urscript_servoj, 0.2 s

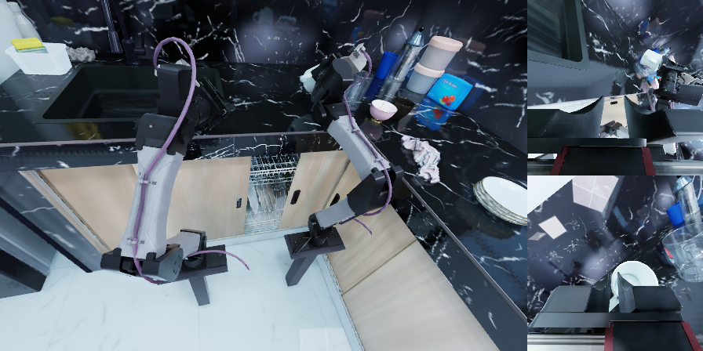R joints 11 70 82 13 40 23, 377 -258 172, 80 -50 32, -24 -77 -60, 11. L joints -18 54 92 -50 12 -46, 215 96 94, 85 -49 -21, -20 -65 73, 40. Camera -331 150 416, 65 -24 -72, -22 -97 11
servoj([0.1898, 1.2245, 1.4251, 0.2290, 0.7010, 0.3939]) # right
rq_move(222) # right
servoj([-0.3199, 0.9420, 1.6068, -0.8758, 0.2034, -0.8007]) # left
rq_move(138) # left

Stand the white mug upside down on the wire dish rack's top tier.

servoj([0.2062, 1.1626, 1.3012, 0.3788, 0.7061, 0.4377]) # right
rq_move(255) # right
servoj([-0.4261, 1.0194, 1.6580, -0.8117, 0.1441, -0.9760]) # left
rq_move(137) # left
